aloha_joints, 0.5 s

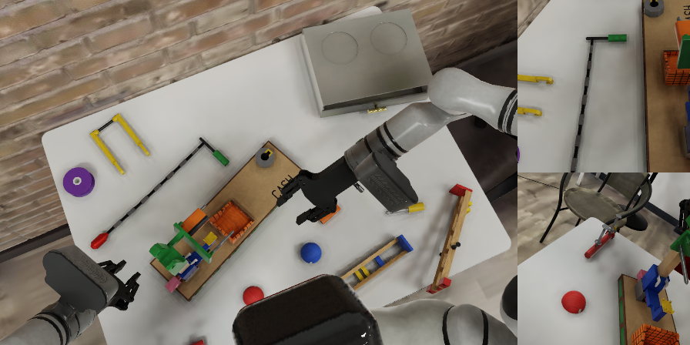R joints 31 68 -140 -82 -42 -55 44, 255 -99 139, -8 78 -62, 80 43 42, 43. L joints 2 -95 83 126 118 94 -139, 264 209 138, 31 -39 -87, -88 -47 -11, 25. Camera 116 27 990, 25 -11 -96, -39 -92 0
[0.043, -1.664, 1.447, 2.201, 2.052, 1.636, -2.421, 0.40, 0.534, 1.182, -2.452, -1.426, -0.739, -0.956, 0.775, 0.69]

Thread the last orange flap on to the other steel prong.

[0.043, -1.664, 1.447, 2.201, 2.052, 1.636, -2.421, 0.40, 0.963, 0.951, -2.733, -1.750, -1.174, -0.847, 1.670, 0.70]
